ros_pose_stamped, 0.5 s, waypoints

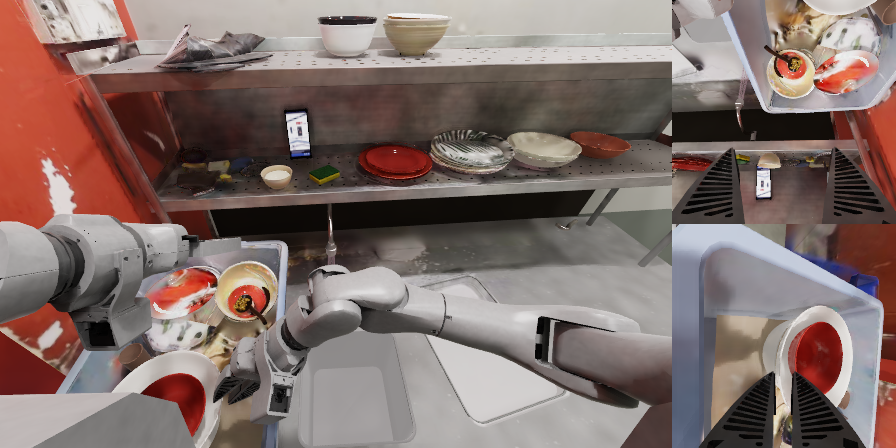R 95 239 266, -9 63 -77, -11 76 64, 21. L 240 261 529, 78 -3 -62, 1 100 -3, 119. Base. Head 0 39. Camera -105 24 852, 78 0 -63, 0 -100 0
right_pose: {position: {x: 0.0950, y: 0.2390, z: 0.2655}, orientation: {x: 0.066, y: -0.939, z: -0.337, w: 0.025}}
right_gripper: {position: 0.0214}
left_pose: {position: {x: 0.2403, y: 0.2607, z: 0.5293}, orientation: {x: -0.001, y: 0.901, z: -0.016, w: 0.434}}
left_gripper: {position: 0.1192}
base: {forward: 0.0000, left: 0.0000, turn_left: 0.000}
head: {pan: 0.000, tilt: 0.681}

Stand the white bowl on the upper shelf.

right_pose: {position: {x: 0.0958, y: 0.2606, z: 0.2334}, orientation: {x: 0.065, y: -0.943, z: -0.327, w: 0.023}}
right_gripper: {position: 0.0224}
left_pose: {position: {x: 0.2404, y: 0.2608, z: 0.5294}, orientation: {x: -0.001, y: 0.901, z: -0.016, w: 0.434}}
left_gripper: {position: 0.1198}
base: {forward: -0.0002, left: 0.0002, turn_left: 0.000}
